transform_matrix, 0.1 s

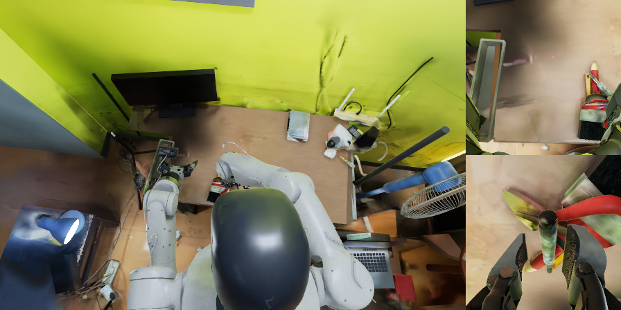R 414 38 57, -1 0 -100, -43 90 0, 35. L 458 233 284, 81 -14 -57, -16 -99 2, 121. Camera 79 26 1359, 34 0 -94, -4 -100 -1
right matrix: -0.902 -0.432 -0.007 0.414 -0.432 0.902 0.001 0.038 0.006 0.003 -1.000 0.057; gripper: 0.035
left matrix: 0.567 -0.159 0.808 0.458 -0.076 -0.987 -0.141 0.233 0.820 0.018 -0.572 0.284; gripper: 0.121

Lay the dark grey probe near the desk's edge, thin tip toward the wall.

right matrix: -0.900 -0.436 -0.006 0.413 -0.436 0.900 0.000 0.040 0.005 0.002 -1.000 0.047; gripper: 0.034
left matrix: 0.567 -0.160 0.808 0.458 -0.076 -0.987 -0.142 0.232 0.820 0.018 -0.572 0.284
